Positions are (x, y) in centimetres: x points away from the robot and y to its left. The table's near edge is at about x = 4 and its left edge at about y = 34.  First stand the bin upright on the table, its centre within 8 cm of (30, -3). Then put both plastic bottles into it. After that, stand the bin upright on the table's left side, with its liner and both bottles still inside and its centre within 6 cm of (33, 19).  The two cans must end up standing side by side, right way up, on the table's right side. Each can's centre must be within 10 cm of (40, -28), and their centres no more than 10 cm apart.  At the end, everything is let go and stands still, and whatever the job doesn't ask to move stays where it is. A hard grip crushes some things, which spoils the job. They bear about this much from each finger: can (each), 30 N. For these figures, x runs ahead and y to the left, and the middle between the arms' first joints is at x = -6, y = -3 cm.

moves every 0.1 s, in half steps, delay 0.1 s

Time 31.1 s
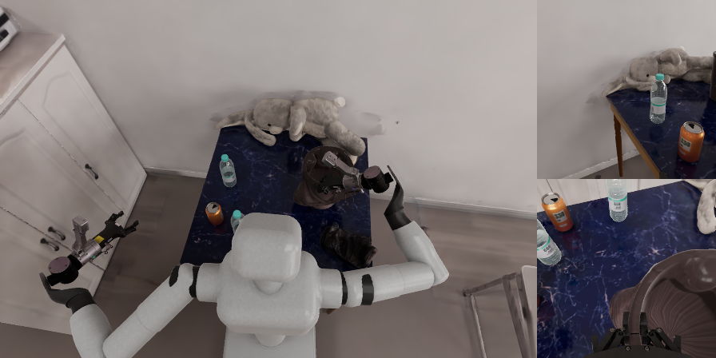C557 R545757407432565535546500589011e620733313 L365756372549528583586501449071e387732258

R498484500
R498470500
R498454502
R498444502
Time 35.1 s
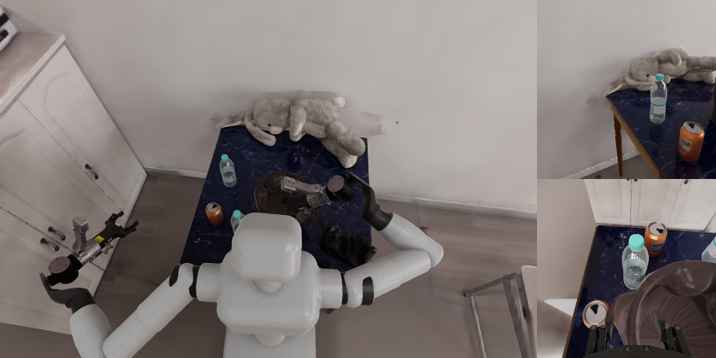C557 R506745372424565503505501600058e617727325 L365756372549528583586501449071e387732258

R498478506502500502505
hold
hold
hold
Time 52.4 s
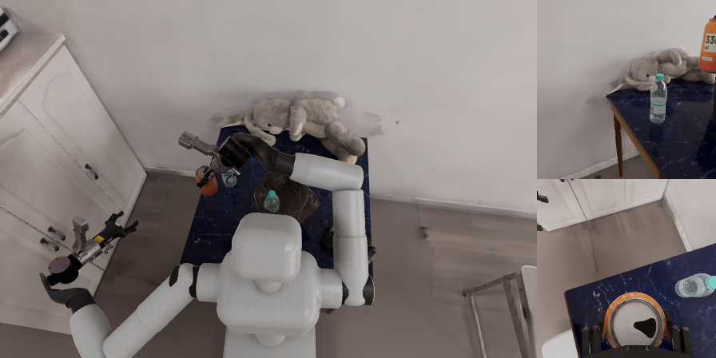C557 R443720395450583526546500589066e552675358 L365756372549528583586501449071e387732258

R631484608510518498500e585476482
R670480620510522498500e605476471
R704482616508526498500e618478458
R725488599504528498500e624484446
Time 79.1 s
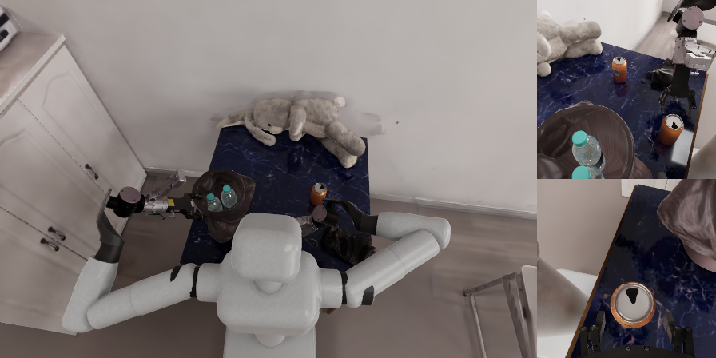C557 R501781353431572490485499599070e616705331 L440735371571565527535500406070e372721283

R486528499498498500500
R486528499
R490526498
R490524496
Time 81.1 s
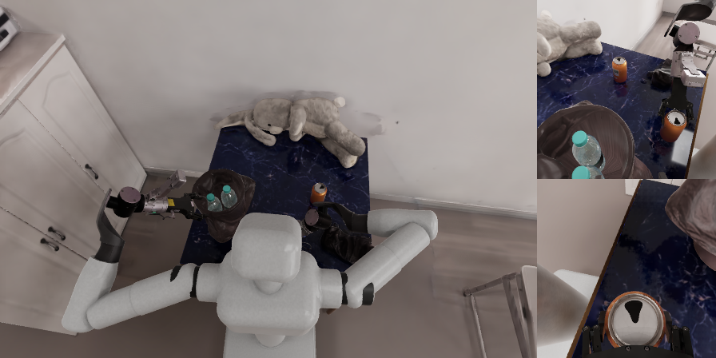C557 R497786352432572488484502599065e612708337 L440735371571565527535500406070e372721283

R539442512
R524464509
R506486506
hold
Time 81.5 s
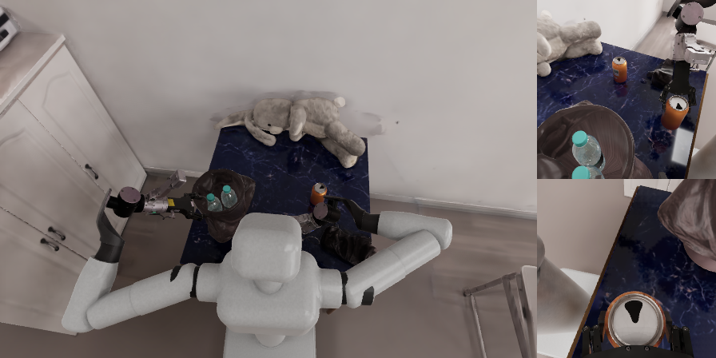C557 R502778353432572489484501599065e617704330 L440735371571565527535500406070e372721283

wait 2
R520504535500514500500e507496486
R582518622500550498500e524492453
R672536708502590496500e538492414
R747540728502610498500e539498394
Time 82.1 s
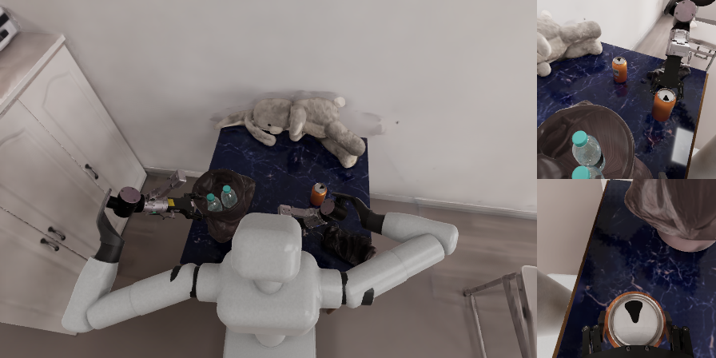C557 R513780369431572505508501600065e619703324 L440735371571565527535500406070e372721283

R666524632502568500500e523502433
R656520591502556500500e515508443
R637518568502550502500e512510451
R596514541502532500500e506506468
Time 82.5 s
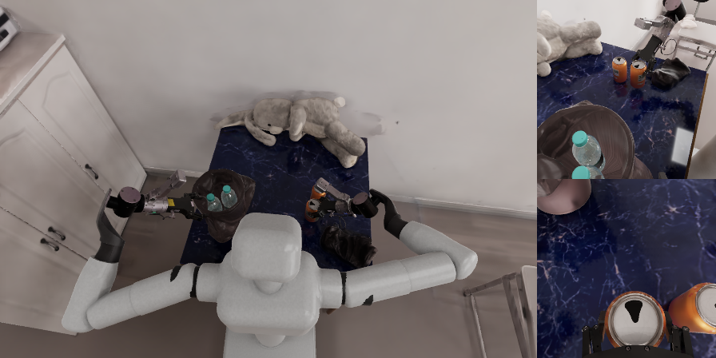C557 R549785397443572539556500583065e624704310 L440735371571565527535500406070e372721283

R520502507500506500500
hold
hold
hold
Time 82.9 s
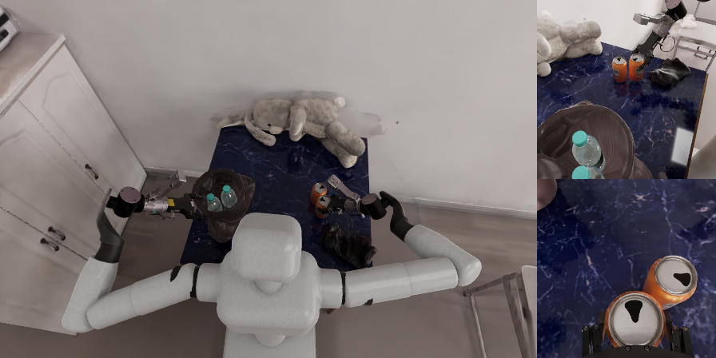C557 R556786400446572544563500578065e625704307 L440735371571565527535500406070e372721283

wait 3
R500512500
R500524500
R502532498
R502526498e500516502
R502520498e502520498
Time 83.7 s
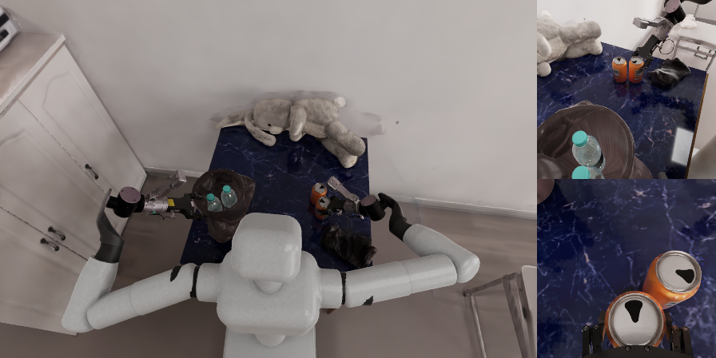C557 R556790400446572544563500578065e624704309 L440735371571565527535500406070e372721283

R502512496500502500514
R502506496500502500506
R500500498500500500505
hold
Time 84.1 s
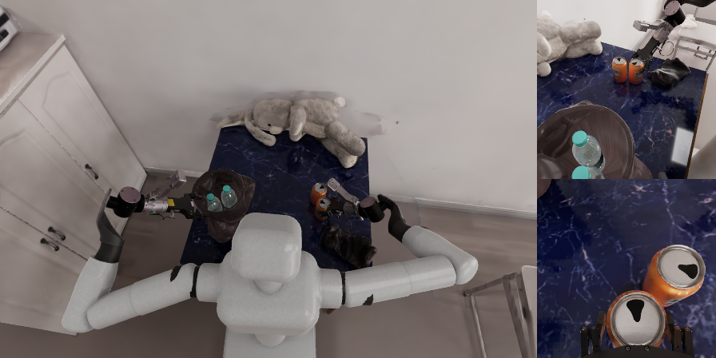C557 R557792400446572544563500577069e625706308 L440735371571565527535500406070e372721283

hold
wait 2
R512480489
R523460479
R520432489
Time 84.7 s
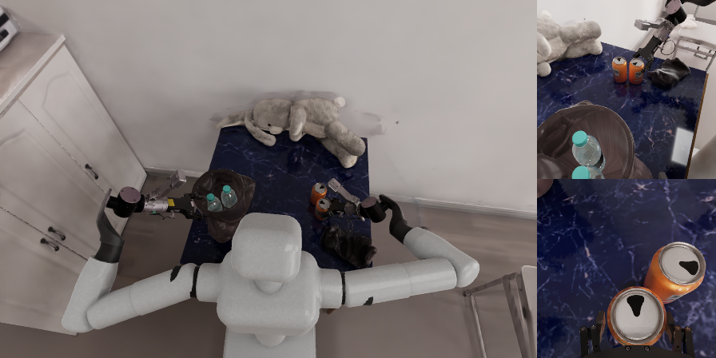C557 R558790398447573543563500578070e625707306 L440735371571565527535500406070e372721283

R510414498
R510406498
R516408491
R523412487
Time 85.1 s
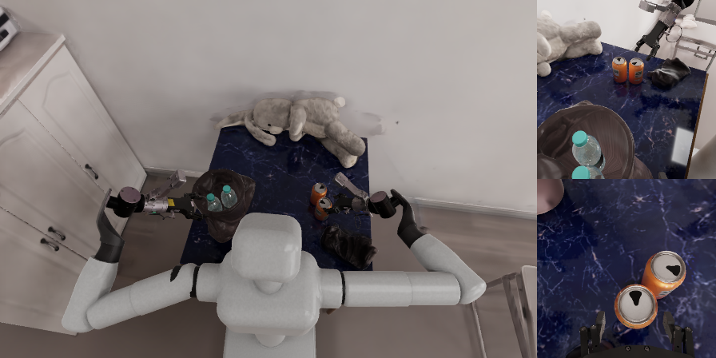C557 R561775395447573543563501578070e626709295 L440735371571565527535500406070e372721283

R527414483
R518448491
R506480502
hold
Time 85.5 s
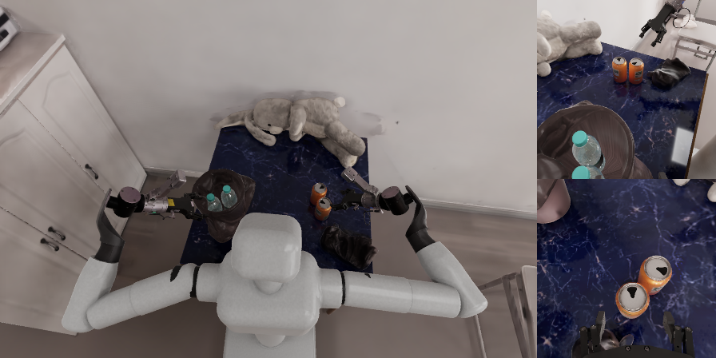C557 R565762393447572544563500577070e626712288 L440735371571565527535500406070e372721283

hold
hold
hold
hold
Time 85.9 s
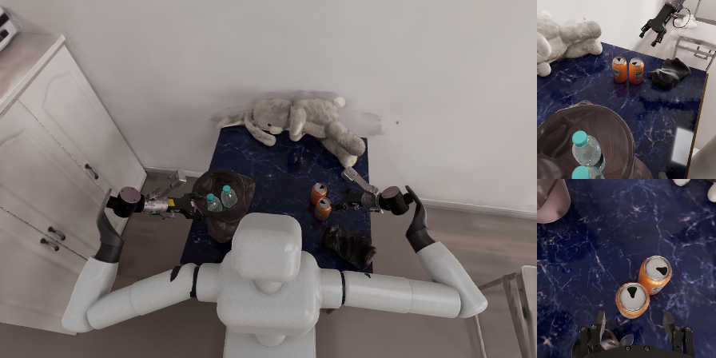C557 R565762393446572544563500577070e626712288 L440735371571565527535500406070e372721283

hold
hold
hold
hold
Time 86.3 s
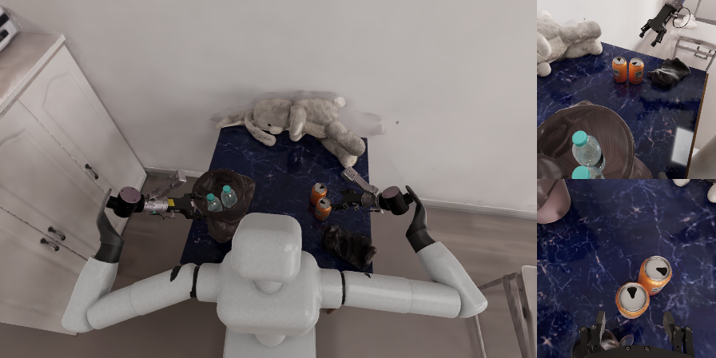C557 R565762393446572544563500578070e626712288 L440735371571565527535500406070e372721283

hold
hold
hold
hold
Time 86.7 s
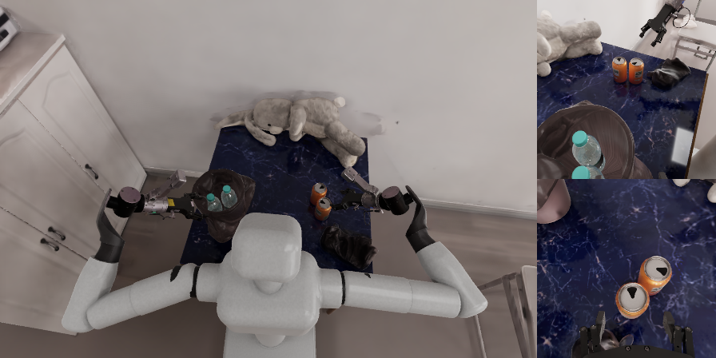C557 R565762393446572544563500578070e626712288 L440735371571565527535500406070e372721283

done
